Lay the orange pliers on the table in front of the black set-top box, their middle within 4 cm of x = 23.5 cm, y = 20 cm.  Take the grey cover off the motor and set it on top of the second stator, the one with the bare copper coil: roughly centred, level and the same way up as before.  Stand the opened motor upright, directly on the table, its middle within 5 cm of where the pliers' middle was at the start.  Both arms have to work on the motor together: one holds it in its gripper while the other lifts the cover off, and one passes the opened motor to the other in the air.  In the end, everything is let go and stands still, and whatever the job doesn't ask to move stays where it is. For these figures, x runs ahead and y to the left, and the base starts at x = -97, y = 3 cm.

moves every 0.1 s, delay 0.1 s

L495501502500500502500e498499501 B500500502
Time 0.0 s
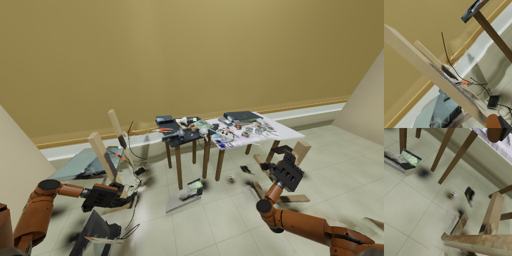C532 R633664392489569571401498486150e631637284 L371694374469536588595508530151e358641279 E500532

L480505509500499507500e491497505
L460507517499497513500e481494511
L440506525500495519500e473490515
L421500533501495525500e468486519
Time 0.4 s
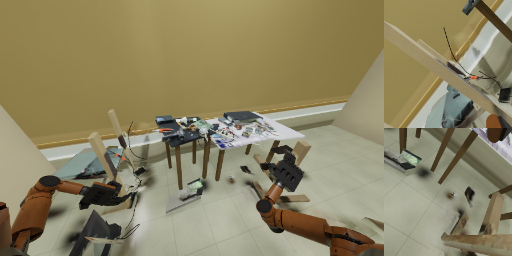C532 R633664392489569571401498486150e631637284 L354697381458529586590526535151e351638283 E500532

L405489539502494531500e463480524
L395473544505494534500e461475526
L387452548507495537500e460469529
L385430551509495539500e461463531
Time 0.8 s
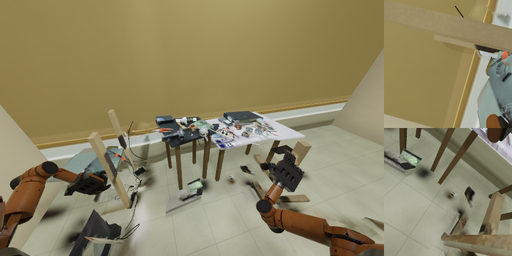C532 R633664392489569571401498486150e631637284 L308686400443496582562564546151e336628294 E500532

L391408553511496540500e463458531
L406391550511497540500e468455530
L422378546512499539500e473454527
L441373541512501536500e478455523
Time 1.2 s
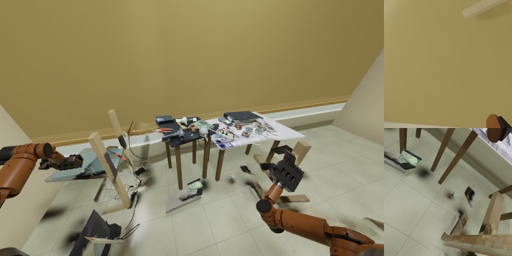C532 R633664392489569571401498486150e631637284 L265639423456449574514577562151e322610306 E500532

L459376534511502533500e483456521
L475387527510502529500e487460517
L488407520508502523500e492467513
L496431514505502517500e495476509
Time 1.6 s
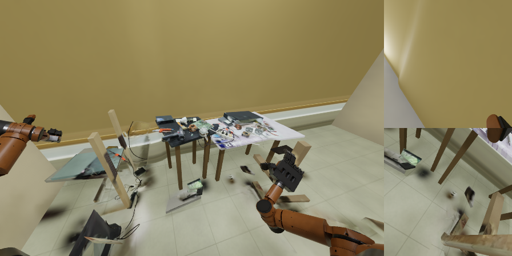C532 R633664392489569571401498486150e631637284 L253590436487425564484566574151e316594314 E500532

L499460508503501510500e497486505
L500487503501501503500e499495502
hold
hold
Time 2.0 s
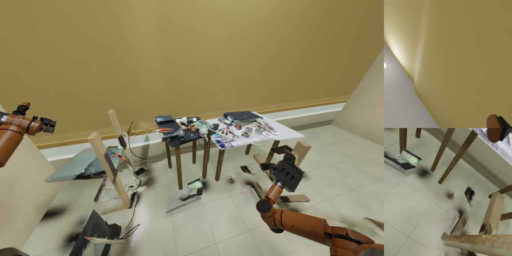C532 R633664393489569571401498486150e631637284 L253580437494422562480562576151e315589316 E500532

hold
hold
L498502499499500501500e499499500
L492508497497499504500e497496498
L485516494493499508500e495492496
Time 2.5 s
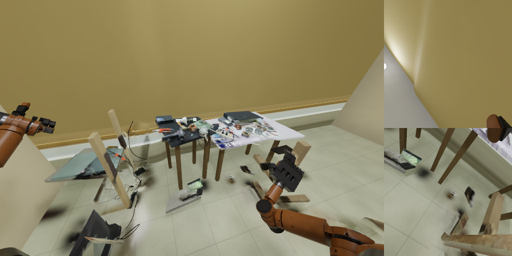C532 R633664392489569571401498486150e631637284 L251582437496423564478563574151e314588315 E500532

L477521490489499511500e492488494
L468522484487498515500e491483494
L460518478485497519500e492480495
L454510473482498523500e493476496
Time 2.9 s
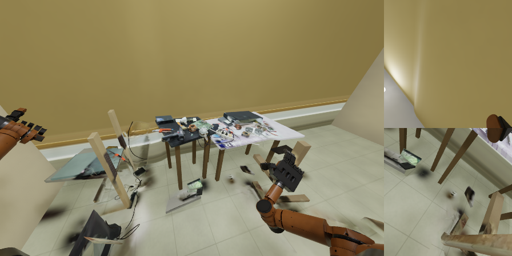C532 R633664393489569571401498486150e631637284 L237591430510437577460569561151e311581313 E500532

L453494470481499525500e494473498
L455476471480499529500e498471502
L463455478479501532500e502473506
L481439491478504534500e508472512
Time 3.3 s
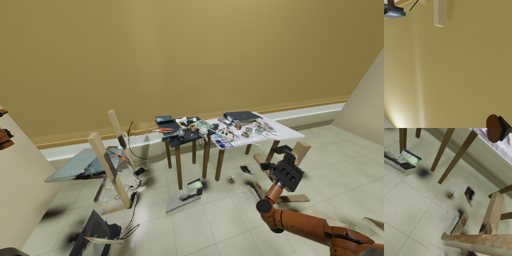C532 R633664393489569571401498486150e631637284 L218581418530471591431560541151e311570314 E500532

L504425510479508535500e514475518
L532422530478511536500e520482522
L563429550477514536500e525487525
L593447568475518535500e529495526
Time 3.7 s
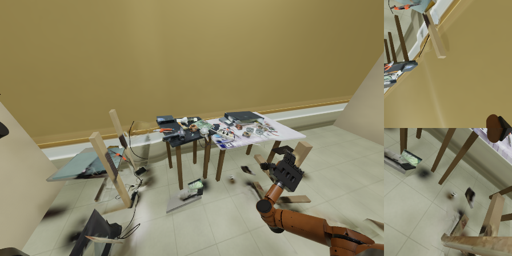C532 R633664393489569571401498486150e631637284 L231547430547522585413529540151e319562323 E500532

L618474576475520533500e531502526
L636503576476521529500e534509526
L646538570474521527500e534516522
L649562557476521524500e533520518
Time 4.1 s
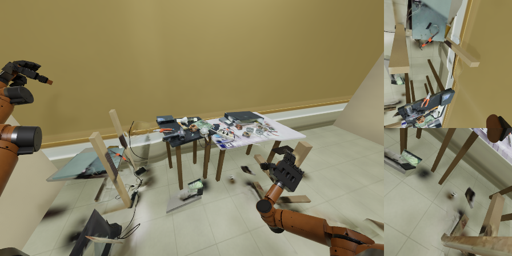C532 R633664392489569571401498486150e631637284 L290545462549570552422510562151e333565333 E500532

L639584539476520522500e531522516
L626591522477519518500e530522513
L609582507481517512500e527520509
L586573497485513509500e519520504
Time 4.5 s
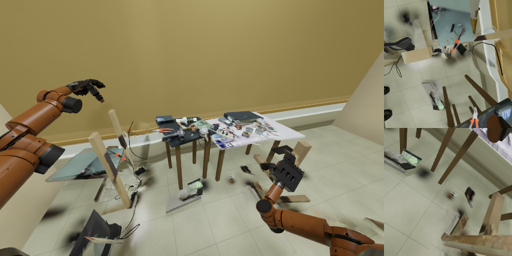C532 R634664392489569571401498486150e631637284 L346583473534593511439513578151e344573338 E500532

L559557493489509507500e513516501
L532535494493505505500e508509501
L511512498e502503500
L501502500
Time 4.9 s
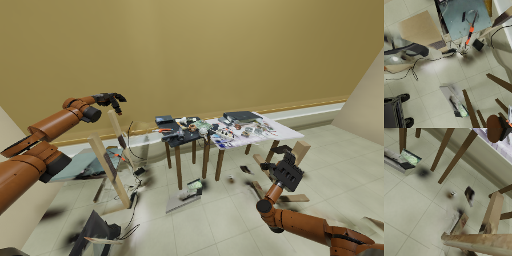C532 R633664393489569571401498486150e631637284 L362599470528596498445517581151e349578339 E500532

hold
hold
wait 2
L504497500502502502500e498501499
L518491501505506507500e497501498
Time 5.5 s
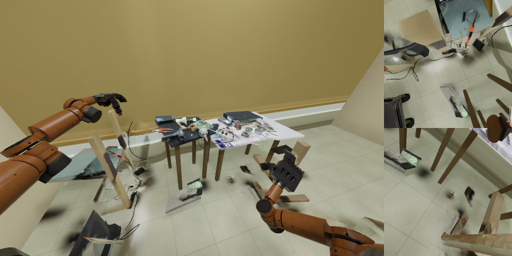C532 R633664393489569571401498486150e631637284 L362598470526596499446516582151e349578339 E500532

L536487501508513514500e497500498
L556491496511520519500e496500498
L576502486511526520500e494502496
L585525471508530523500e494501496
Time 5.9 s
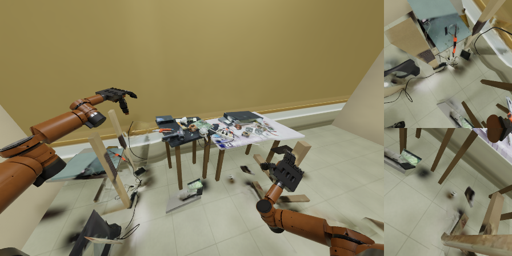C532 R633664393489569571401498486150e631637284 L387595467502599511472490595151e347579338 E500532

L589545455504533521500e494502496
L583563440500534519500e494502496
L567574431497532518500e495504496
L550570430494527512500e496504497
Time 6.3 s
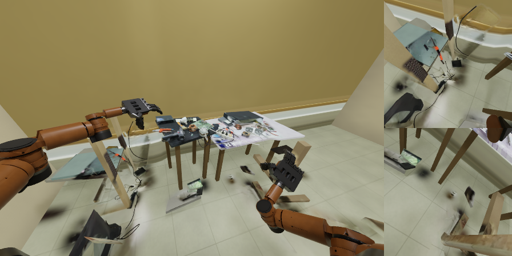C532 R633664393489569571401498486150e631637284 L424620441481596519527487595151e345579336 E500532

L532557441494520509500e496502498
L516534463496512505500e498501499
L504511487499504502500e499501499
L500502498
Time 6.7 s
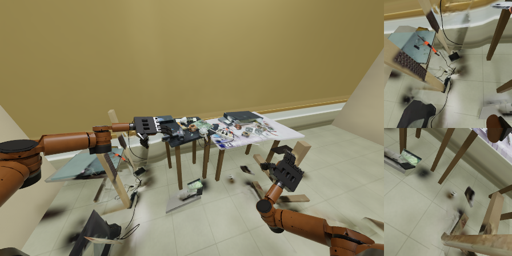C532 R633664393489569571401498486150e631637284 L432636424476595518546496588151e343580336 E500532

hold
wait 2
R499499501e500500500
R494495503502498501500e500500501
R488490506505496503500e501499502
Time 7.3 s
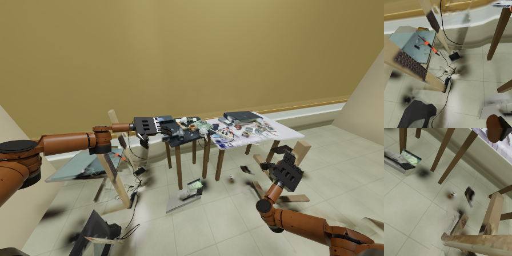C532 R632663393487568572401498485150e631637284 L432636424476595518546496589151e343580335 E500532

R483486508507494504500e501499503
R478482510508492504500e502498504
R473478511510490505500e502498505
R467474510511488507500e502498506
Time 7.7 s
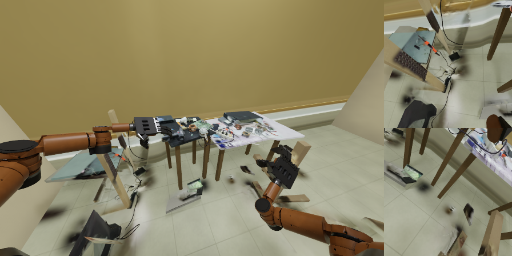C532 R622655398473556578404493472150e632636286 L432636424476595518546496589151e343580335 E500532

R463471509512486508500e503497506
R459468507513484509500e502497508
R456466503513483510500e502496508
R453464499514482511500e501496509
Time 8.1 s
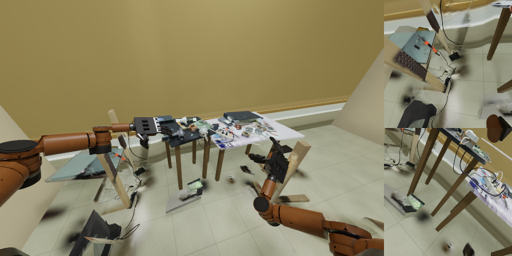C532 R604641401447534578416488447150e633635289 L432636424476595518546496589151e343580335 E500532

R451463494514481512500e501496510
R449462489514478513500e502495510
R450463484513477513500e503495509
R452465479512476513500e502495510
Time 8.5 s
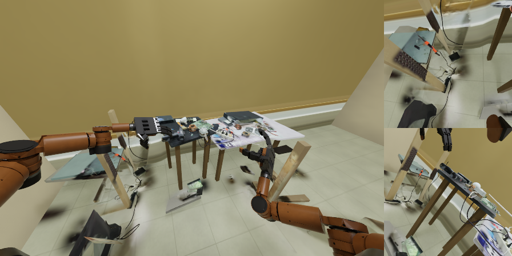C532 R581624396419504559441488420150e633633293 L432636424476595518546496589151e343581335 E500532

R453467474511475514500e502495510
R456469469509475515500e502495510
R459473465508474515500e502495510
R463476462506472515500e503495509
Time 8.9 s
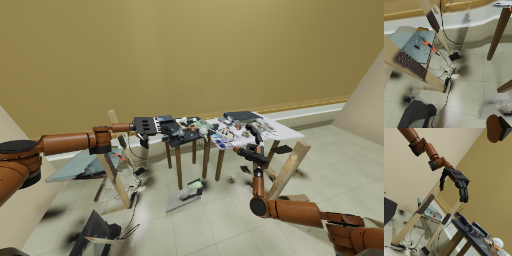C532 R561610382405476521480492402150e634631298 L432636424476595518546496589151e343581335 E500532

R467479460504472514500e504494509
R473483460503473514500e503494509
R478487460501473514500e502495509
R481490460499472513500e503494509
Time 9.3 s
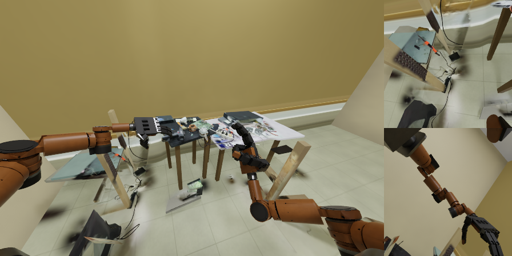C532 R549601364414453478526497403150e635628302 L432636424476595518546496589151e343581335 E500532

R485493463498473512500e503495508
R490496466496474512500e502495507
R493499469495475511500e502495507
R495501472494476510500e502495507
